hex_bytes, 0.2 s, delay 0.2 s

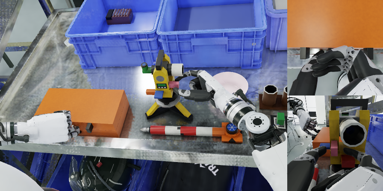R -24 587 570, -98 0 19, 19 1 98, 28, tips 14 100 191, 12 157 200, -3 112 149, -21 118 147, -39 122 154. L -353 661 527, 8 91 40, 98 1 -20, 42, tips 74 102 182, 67 169 187, 66 116 142, 83 113 134, 100 129 128. Camera 721, -14 72 67, 98 19 0

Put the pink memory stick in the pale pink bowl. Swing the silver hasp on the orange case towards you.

8008008007FE813802FFF7FE8647EF7F87937DE8008008008008008008008008008027F97FE7FF80B807FFF80487C7E58027857E9800800800800800800800800800
